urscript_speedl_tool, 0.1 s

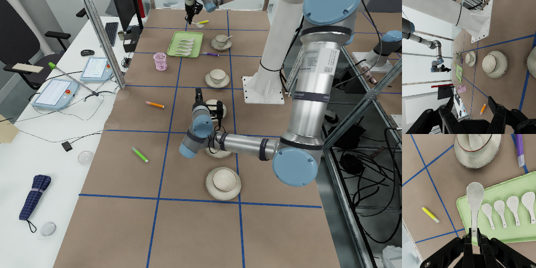R -90 870 1746, -2 97 25, -46 21 -86, 16. L -13 745 727, -7 45 89, 4 89 -45, 87. Camera 1016, 0 82 57, 100 0 0

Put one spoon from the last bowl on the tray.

speedl(in_tool([-0.053, 0.031, 0.201, -0.10, 0.01, -0.39]), a=5) # right
rq_move(255) # right
speedl(in_tool([0.000, 0.000, 0.000, 0.00, 0.00, 0.00]), a=5) # left
rq_move(0) # left
